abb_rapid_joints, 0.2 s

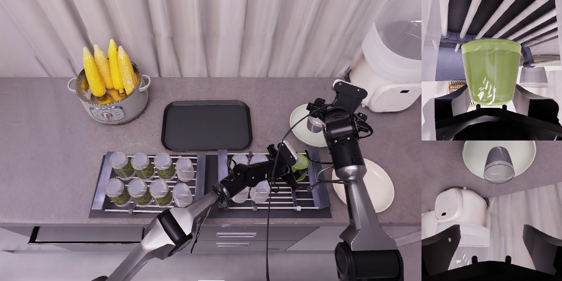R joints 1 97 -97 -29 51 39, 470 -371 246, 70 -38 -60, 48 88 0, 85. L joints -52 149 -136 -42 22 45, 391 -294 74, 37 -85 -38, 92 39 0, 59. Camera 10 -11 859, 51 1 -86, -1 -100 -1
T_ROB_R: MoveAbsJ [1.5,96.5,-97.4,-29.5,51.0,39.1], vmax, fine, tool0;
T_ROB_R: g_MoveTo 84.6;
T_ROB_L: MoveAbsJ [-52.2,149.1,-136.4,-41.9,21.7,45.1], vmax, fine, tool0;
T_ROB_L: g_MoveTo 58.8;

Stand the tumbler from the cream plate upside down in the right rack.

T_ROB_R: g_MoveTo 85.8;
T_ROB_L: MoveAbsJ [-52.2,148.6,-136.0,-41.4,21.0,44.7], vmax, fine, tool0;
T_ROB_L: g_MoveTo 45.4;
